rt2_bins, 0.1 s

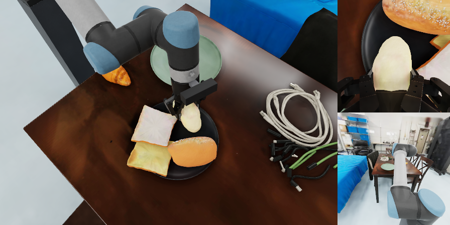R 913 -22 39, 22 -8 -97, -32 -95 0, 51. Camera 1078 -294 652, -30 33 -89, 75 67 0

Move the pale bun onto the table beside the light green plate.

0 127 135 136 128 128 128 221
